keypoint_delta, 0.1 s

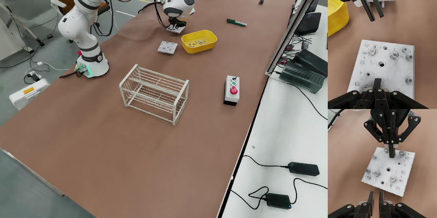R 75 777 1325, -18 79 59, 95 29 -11, 13. L 114 819 1441, -20 84 -50, -93 0 37, 0. Camera 869, -1 81 59, 100 1 0

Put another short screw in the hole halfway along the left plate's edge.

R516484487509516485509524461 L500500499500502502500502502
